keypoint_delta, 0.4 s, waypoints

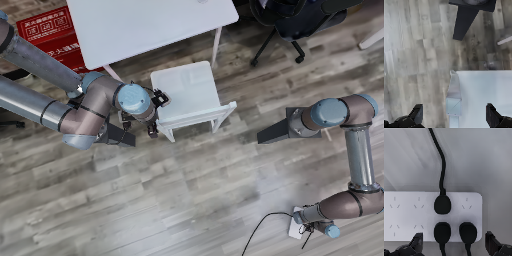R 819 1656 -377, 0 100 1, 29 -1 96, 88. L -161 853 179, 1 100 0, -20 0 98, 88. Camera 1739, -1 98 17, 100 1 0

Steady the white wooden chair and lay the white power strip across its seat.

R502544503499499500499499500 L499539501508500461492500539
